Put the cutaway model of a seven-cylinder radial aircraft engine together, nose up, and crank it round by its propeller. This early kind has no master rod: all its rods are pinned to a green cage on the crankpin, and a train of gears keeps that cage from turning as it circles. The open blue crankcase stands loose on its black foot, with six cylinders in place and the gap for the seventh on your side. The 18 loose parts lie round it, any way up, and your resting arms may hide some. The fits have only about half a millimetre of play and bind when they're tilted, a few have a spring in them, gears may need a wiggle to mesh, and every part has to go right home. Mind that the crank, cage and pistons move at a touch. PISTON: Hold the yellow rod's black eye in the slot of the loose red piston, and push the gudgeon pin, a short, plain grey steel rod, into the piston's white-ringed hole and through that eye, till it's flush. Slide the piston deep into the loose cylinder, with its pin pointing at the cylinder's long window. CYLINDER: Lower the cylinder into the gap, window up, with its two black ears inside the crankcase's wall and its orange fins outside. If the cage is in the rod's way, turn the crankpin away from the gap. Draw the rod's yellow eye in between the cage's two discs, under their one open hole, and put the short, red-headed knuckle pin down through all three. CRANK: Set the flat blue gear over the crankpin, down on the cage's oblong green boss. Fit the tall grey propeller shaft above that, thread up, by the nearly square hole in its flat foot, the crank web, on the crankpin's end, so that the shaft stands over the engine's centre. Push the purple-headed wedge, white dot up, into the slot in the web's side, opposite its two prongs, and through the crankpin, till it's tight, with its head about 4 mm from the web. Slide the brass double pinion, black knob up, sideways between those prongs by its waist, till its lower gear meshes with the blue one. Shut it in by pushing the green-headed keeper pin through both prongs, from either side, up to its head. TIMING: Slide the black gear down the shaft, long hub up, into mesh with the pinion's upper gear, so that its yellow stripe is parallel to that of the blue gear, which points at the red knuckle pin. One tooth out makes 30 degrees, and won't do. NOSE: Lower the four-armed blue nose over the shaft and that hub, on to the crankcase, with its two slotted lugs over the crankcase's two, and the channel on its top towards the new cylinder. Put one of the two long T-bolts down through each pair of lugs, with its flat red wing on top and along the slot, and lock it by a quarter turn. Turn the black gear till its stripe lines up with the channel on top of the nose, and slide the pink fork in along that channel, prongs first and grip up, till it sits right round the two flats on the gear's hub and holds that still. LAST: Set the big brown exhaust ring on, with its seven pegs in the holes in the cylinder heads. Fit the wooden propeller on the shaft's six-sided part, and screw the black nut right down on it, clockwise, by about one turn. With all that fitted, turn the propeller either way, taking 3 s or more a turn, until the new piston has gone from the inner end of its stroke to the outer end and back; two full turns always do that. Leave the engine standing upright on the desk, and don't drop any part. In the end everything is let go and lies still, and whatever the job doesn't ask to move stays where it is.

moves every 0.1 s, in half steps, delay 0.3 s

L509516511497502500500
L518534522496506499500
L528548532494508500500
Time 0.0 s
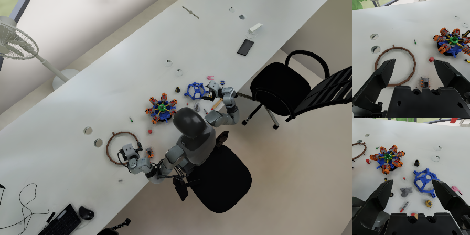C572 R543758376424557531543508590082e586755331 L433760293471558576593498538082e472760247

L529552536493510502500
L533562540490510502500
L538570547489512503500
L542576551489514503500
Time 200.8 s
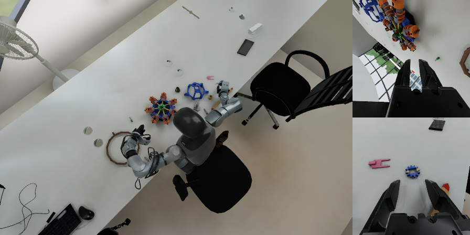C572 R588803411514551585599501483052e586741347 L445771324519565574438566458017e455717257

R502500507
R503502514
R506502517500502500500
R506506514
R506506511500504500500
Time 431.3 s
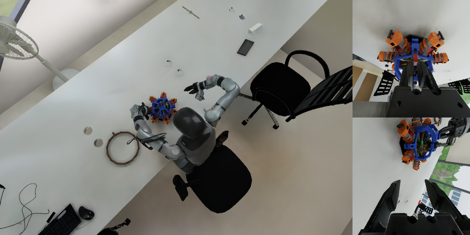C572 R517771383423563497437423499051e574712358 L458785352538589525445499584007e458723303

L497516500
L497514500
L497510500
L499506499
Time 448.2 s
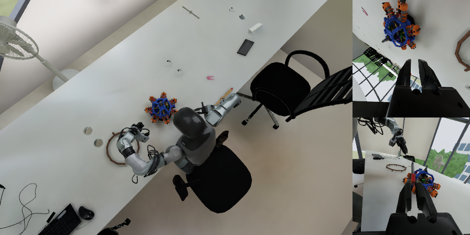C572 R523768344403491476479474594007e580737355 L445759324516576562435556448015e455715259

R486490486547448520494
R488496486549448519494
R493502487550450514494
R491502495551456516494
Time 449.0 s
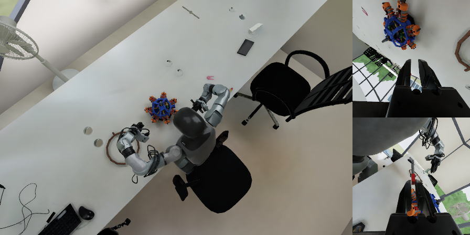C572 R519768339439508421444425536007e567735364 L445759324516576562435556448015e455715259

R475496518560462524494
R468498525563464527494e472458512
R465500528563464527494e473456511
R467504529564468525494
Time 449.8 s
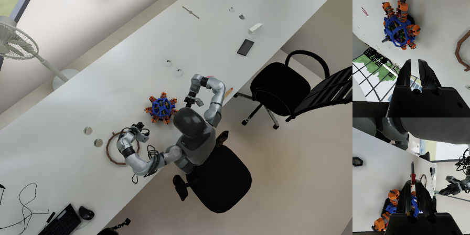C572 R514772346471559425462421452007e558725368 L445759324516576562435556448015e455715259

R442494544569474535494
R442490544563478535494
R443484537556480534494
R444480535552482533494
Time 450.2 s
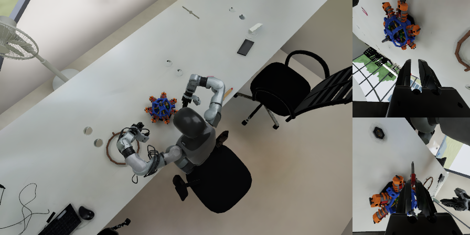C572 R509775353473580447482442421007e558723368 L445759324516576562435556448015e455715259

R444476532549484533494
R444474532547486531494
R444474532547486531494
R446476531546486530494
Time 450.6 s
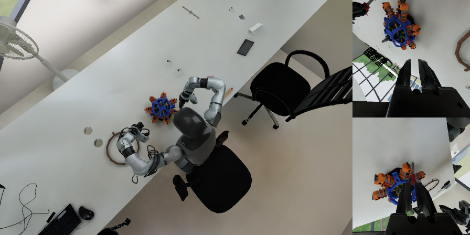C572 R503776359466589469497466406007e558722368 L445759324516576562435556448015e455715259

R445474528545486531494
R457474519529490525494
R466474509516494518494
R476474505506498511494
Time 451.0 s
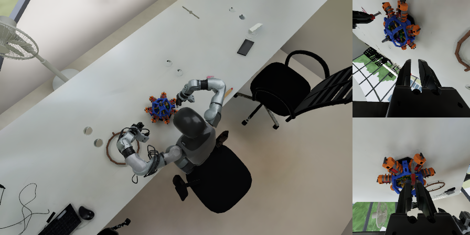C572 R498776364457589489507491401007e559722368 L445759324516576562435556448015e455715259

R479476502504498510494
R480476500502498510494
R480476500502498510494
R483480500503498508494
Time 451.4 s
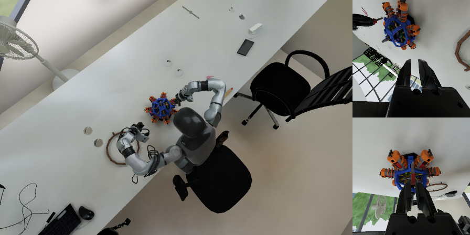C572 R496776365454588493509497400007e559722368 L445759324516576562435556448015e455715259

R489486500503498506494
R493492499
R496496499
hold
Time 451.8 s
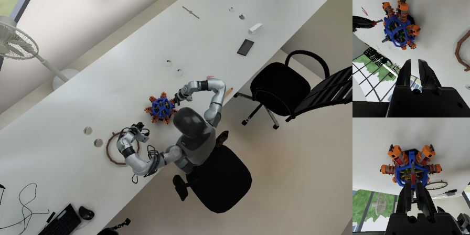C572 R494774365451587494510499401007e559722368 L445759324516576562435556448015e455715259

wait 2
R500504500
R499506501
R499508501500500497494
R500512503
R503514503
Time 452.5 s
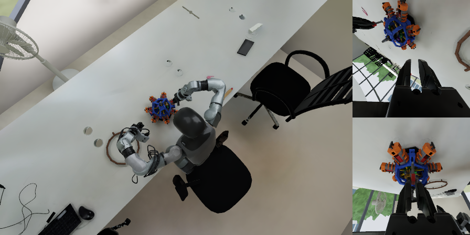C572 R493773365450586494511499401007e558722368 L445759324516576562435556448015e455715259

R503514506
R502514504501502496494
R502512504
R503510503
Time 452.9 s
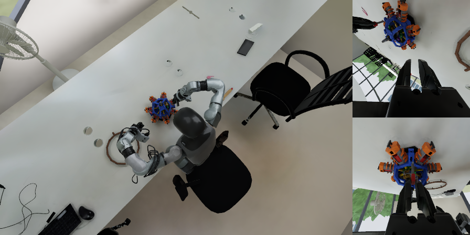C572 R493774364451587493512499401007e557723368 L445759324516576562435556448015e455715259

R504506504
R504506504
R504506504
R504504504
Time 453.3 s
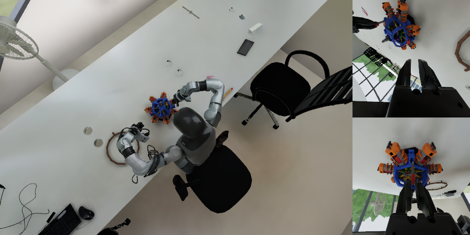C572 R492775364451587494512499401007e557723368 L445759324516576562435556448015e455715259

R503504503
R503504500
hold
hold
hold
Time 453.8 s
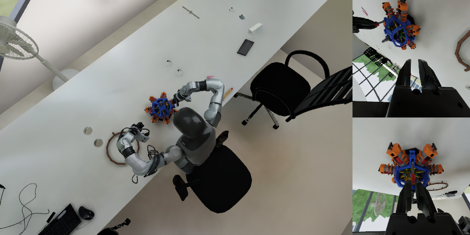C572 R493776365452588494511499401007e557723368 L445759324516576562435556448015e455715259

hold
R500502500
R500506500
R500508500
R499508501
R499506501499500499494
R499506501
R500508500
R500508500
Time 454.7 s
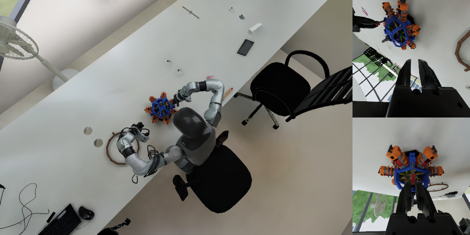C572 R493777365452588494511499401007e557724368 L445759324516576562435556448015e455715259

R500508500
R500506500
R500506500
R500508500
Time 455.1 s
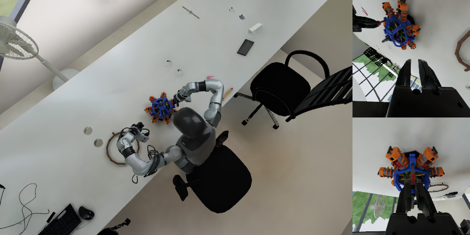C572 R493779365453588494511499401007e556725369 L445759324516576562435556448015e455715259

R500510500
R500508500e500492500
R500508500e497490500
R500508500
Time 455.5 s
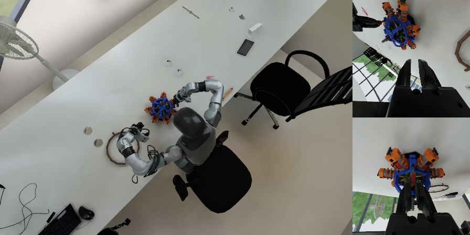C572 R493780365453588494511499401007e556725369 L445759324516576562435556448015e455715259

R500510500
R500506500
R500508500
R500508500
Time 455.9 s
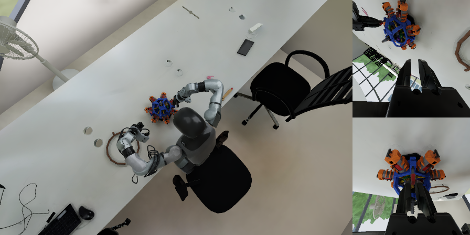C572 R493782365453588494511499401007e556725369 L445759324516576562435556448015e455715259

R500510500
R500508500
R500508500
R500508500
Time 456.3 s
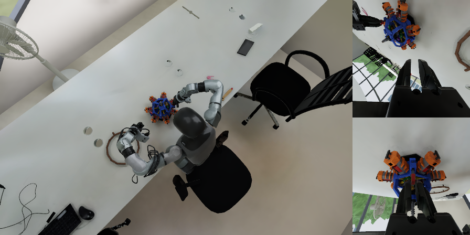C572 R493783365453588494511499401007e556725369 L445759324516576562435556448015e455715259

R500510500e497492500
R500510500e497490500
R501510499
R501508501
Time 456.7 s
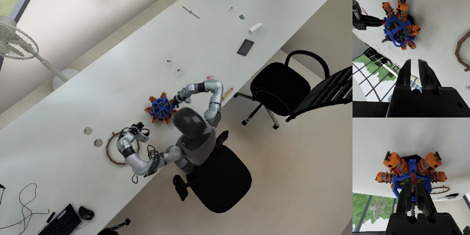C572 R493784365453588494511499401007e555726369 L445759324516576562435556448015e455715259

R499506501
R499506501
R500504500
R500504500
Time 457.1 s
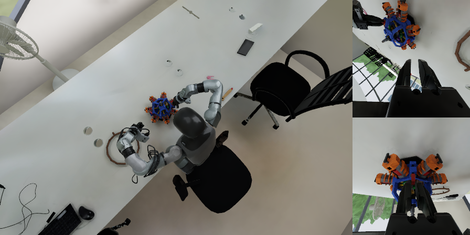C572 R493786365453588494511499401007e555725369 L445759324516576562435556448015e455715259

R501504499
R500500500
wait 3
R499500501500514500494
R500502503501530501494
R499502504503542500494
R500502503501544501494
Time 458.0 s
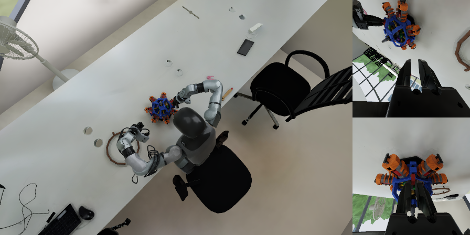C572 R493786365453588494510498401007e555725369 L445759324516576562435556448015e455715259

R500502503501544501494
R500502503501546501494
R500502503500546500494
R500502503499546501494
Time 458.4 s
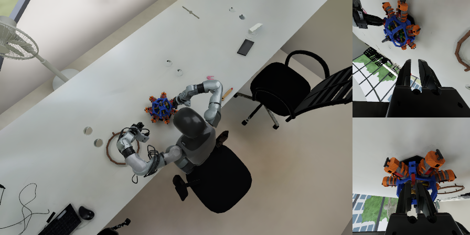C572 R493786366453588506486499401007e555727369 L445759324516576562435556448015e455715259

R502502504499546501494
R502502504500548503494
R502502504499548501494
R502502504499548501494
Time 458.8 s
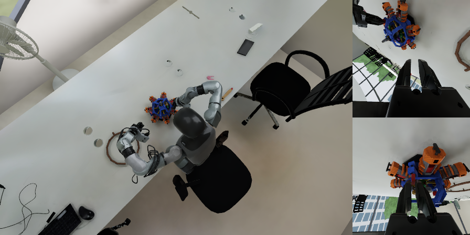C572 R493786366456588518461500408007e554729369 L445759324516576562435556448015e455715259

R502502504499548501494
R502502504499548501494
R502502504499548501494
R503502506499548501494
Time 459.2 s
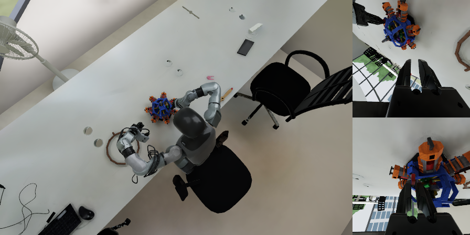C572 R493786366462588530438501421007e552733368 L445759324516576562435556448015e455715259

R504502504499548501494
R504502504497548503494
R504502504497546503494
R504502504499546501494
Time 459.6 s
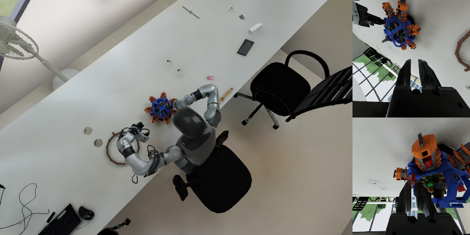C572 R493786367472587540420501440007e549738368 L445759324516576562435556448015e455715259

R504502504499546501494
R504502504500546503494
R506504503500546503494
R506504503499546501494
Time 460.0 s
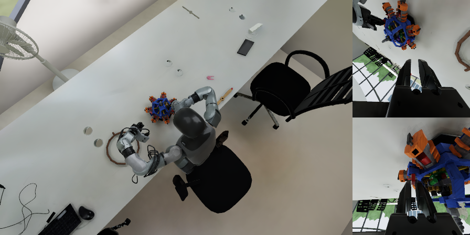C572 R494786367483588545407500464007e544740367 L445759324516576562435556448015e455715259

R506504503499532501494
R506504503499516501494
R503502503
hold
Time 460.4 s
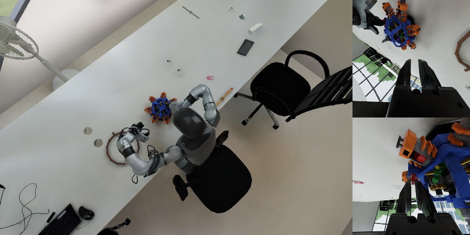C572 R494786367494588548401500487007e536735367 L445759324516576562435556448015e455715259

R503502503
hold
hold
hold
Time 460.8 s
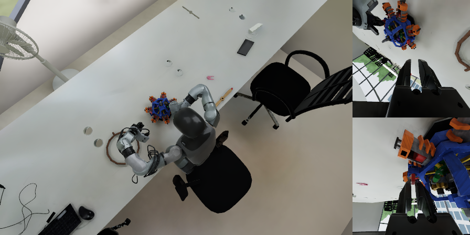C572 R494786367494588548401499489006e535734367 L445759324516576562435556448015e455715259

R503498500500502500514
R504494498500502500505
R504494498500500500507
R501494496
R500496497
R499496499
R499496499
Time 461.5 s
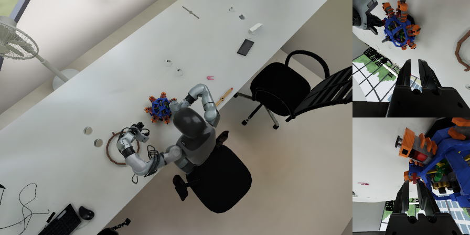C572 R495786368495588548400500490015e535733367 L445759324516576562435556448015e455715259

R499496499
R498488493
R498480487
R501472482
R505470477
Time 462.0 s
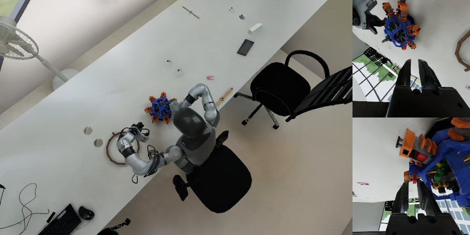C572 R495785367494587548401499489015e534732367 L445759324516576562435556448015e455715259

R507484481
R507496490
R504504496
hold
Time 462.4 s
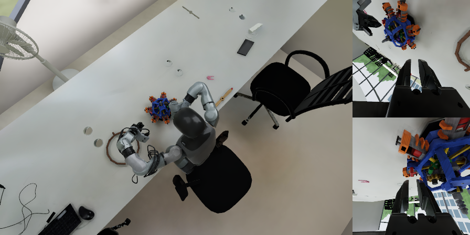C572 R494779365493587549401498489015e532727367 L445759324516576562435556448015e455715259

hold
hold
R513498510490506510500
R525496521481512520500
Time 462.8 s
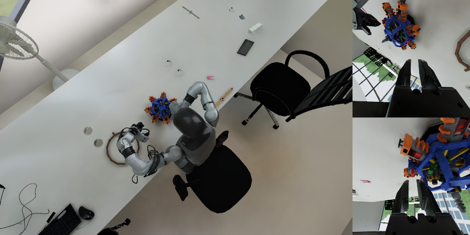C572 R495780364494587548401499489015e534726367 L445759324516576562435556448015e455715259

R532492528474516530500
R527490521471512533500e598480508
R530490523468516539500e610476495
R535492525464520543500
R537492527461526546500
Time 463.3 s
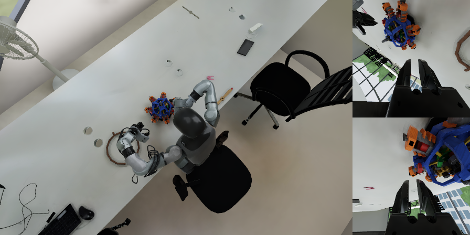C572 R501779370486591538401484501015e547724368 L445759324516576562435556448015e455715259

R533486529462526549500
R520486522471522539509
R512490517479516530509
R503492508486510520515
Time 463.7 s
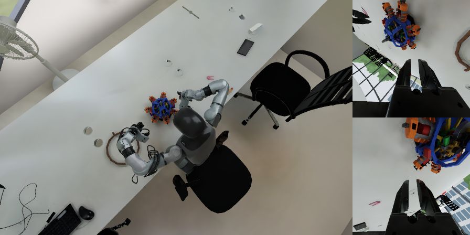C572 R509778376468592524410462522015e565719365 L445759324516576562435556448015e455715259

R513496512488512516510
R526494525481524526506
R542494537473536535500
R551492545467548543500
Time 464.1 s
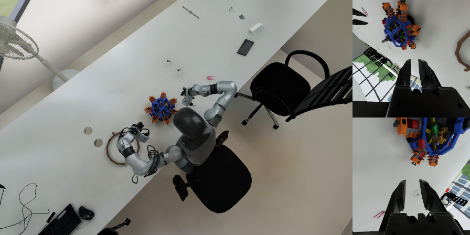C572 R511776378456588518419453534032e573715360 L445759324516576562435556448015e455715259

R546492544467550546500
R549492547467554546500
R549492550470558543500
R552492553471562542500
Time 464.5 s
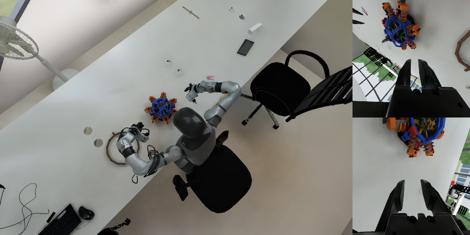C572 R518775385442580516441445559032e577712356 L445759324516576562435556448015e455715259

R556492554475564540500
R559496557475566537500
R561498555478568534500
R561502555478572532500
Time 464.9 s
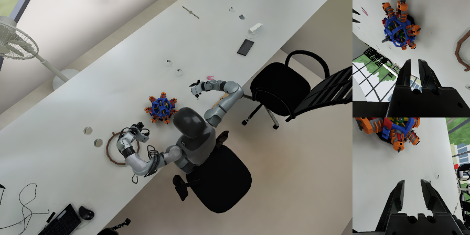C572 R526775392430568524479448583032e578711355 L445759324516576562435556448015e455715259

R562506554478572529500
R562510554479574527500
R565514554479574525500
R566520552479574522500
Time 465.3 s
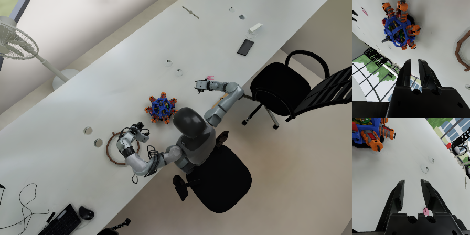C572 R534775400431559543522460589032e578712355 L445759324516576562435556448015e455715259

R568524548479574519500
R568530545479574516500
R567532542479574513500
R565536539480570512500
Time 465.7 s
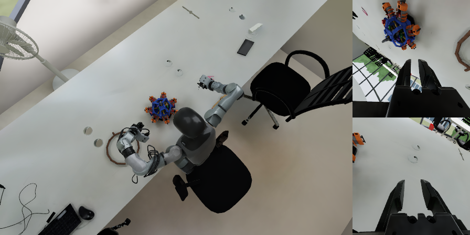C572 R541777409444556562561477576032e578714356 L445759324516576562435556448015e455715259

R563536541482568510500
R560538541485564507500
R556538540486560506500
R535522550496556510500
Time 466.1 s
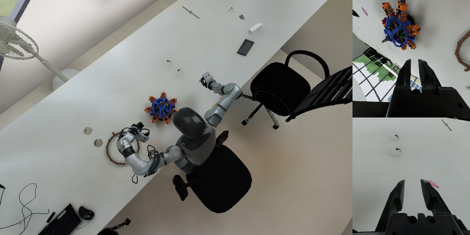C572 R549784415466561572587492548032e578719357 L445759324516576562435556448015e455715259

R513504568503552514500
R534522552497550506500
R549538538490548502500
R542522526496532499500
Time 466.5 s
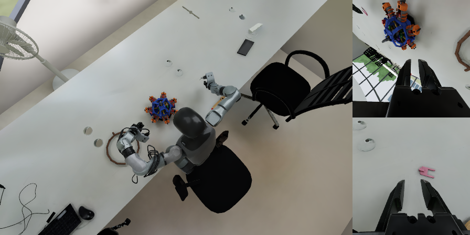C572 R556794419488568573598499517032e579729357 L445759324516576562435556448015e455715259

R536506515498518496500
R527492506501508496500
R520496502501504496500
R516494504
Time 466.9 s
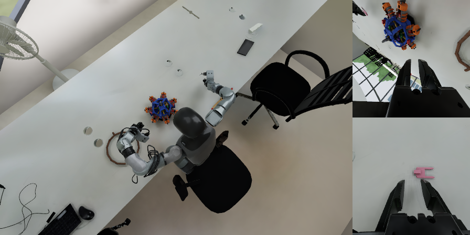C572 R560799424500570571600502498032e576737358 L445759324516576562435556448015e455715259

R516496504
R513496504
R511498503
R507498501
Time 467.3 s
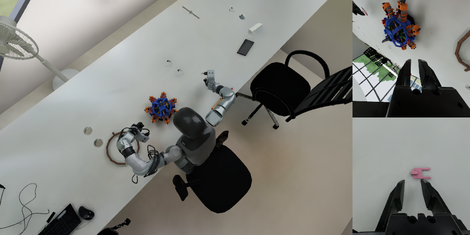C572 R561799424501571571600501497032e577737358 L445759324516576562435556448015e455715259

R503498503
hold
hold
hold
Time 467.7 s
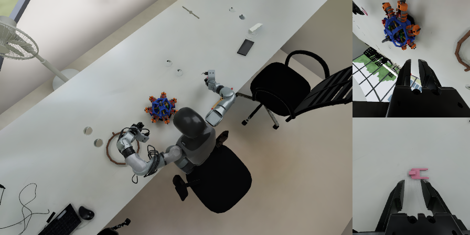C572 R562799424502570571600500496032e577737358 L445759324516576562435556448015e455715259

R497504506
R497508511500502500500
R500512511
R503518508
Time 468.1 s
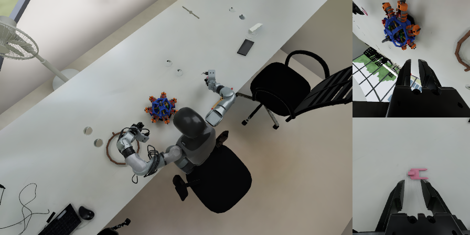C572 R562799424503570571600501496032e576737358 L445759324516576562435556448015e455715259

R504516507496500496500
R502512504e493526496
R503512503e496526493
R500508506
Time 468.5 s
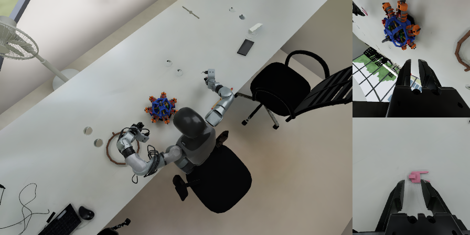C572 R562800427504570571600501494032e574740359 L445759324516576562435556448015e455715259

R503500511
R499506507
R497510506
R497512503
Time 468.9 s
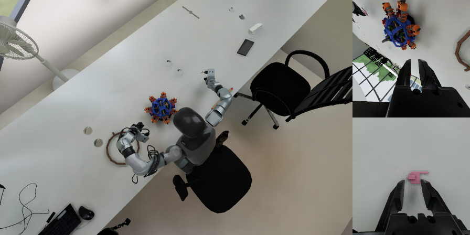C572 R563802428505571571600499494032e573743359 L445759324516576562435556448015e455715259

R499512501
R499512501
R497512503e490516499
R497512500e489518497
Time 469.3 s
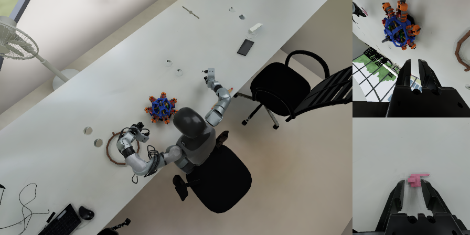C572 R563802429505570571600500494032e571744359 L445759324516576562435556448015e455715259

R497510503
R502506504
R499512504
R494508503
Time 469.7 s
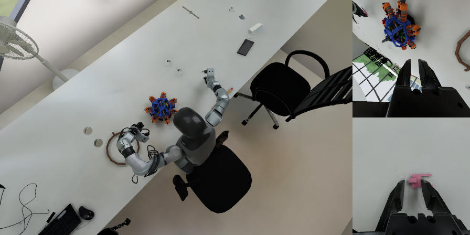C572 R563803430504570571600500494032e569746359 L445759324516576562435556448015e455715259

R496508499
R496508496
R493506496
R494506497
